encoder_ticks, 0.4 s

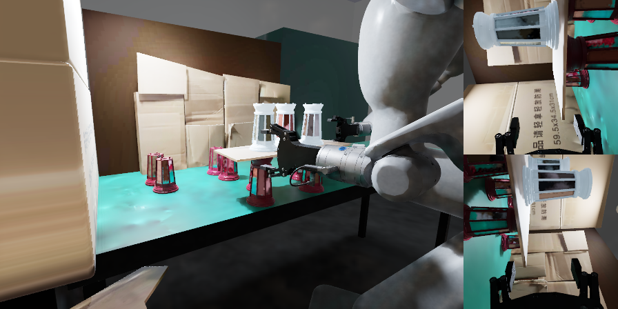R joints -69 47 15 -105 -85 -32 -61, 177 -234 161, 61 79 0, 0 0 100, 70. L joints 59 22 -18 -111 79 -30 38, 259 264 160, 90 -43 1, 1 0 -100, 70. Camera 93 774 252, 43 -88 -19, -90 -44 0
1258,2581,2223,857,1079,1682,1350,70,2718,2294,1839,786,2944,1709,2483,70

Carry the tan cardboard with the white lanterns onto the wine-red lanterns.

done
